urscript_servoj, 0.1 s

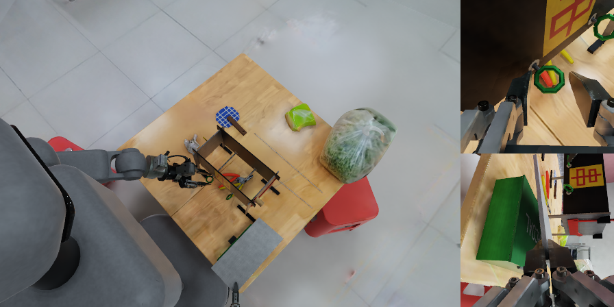R joints -45 23 -89 87 -34 -23 75, 148 -227 84, 69 68 -26, 19 18 97, 6. L joints 90 -50 -10 -115 -14 16 10, 323 106 96, 60 -52 -61, -66 -75 0, 37. Camera 171 -177 1111, 26 28 -93, 73 -68 0
servoj([-0.7852, 0.4010, -1.5551, 1.5252, -0.5938, -0.4088, 1.3043]) # right
rq_move(236) # right
servoj([1.5760, -0.8703, -0.1825, -2.0117, -0.2505, 0.2821, 0.1741]) # left
rq_move(147) # left

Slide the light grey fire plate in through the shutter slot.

servoj([-0.8285, 0.3202, -1.4817, 1.6157, -0.6615, -0.4044, 1.2645]) # right
rq_move(255) # right
rq_move(145) # left
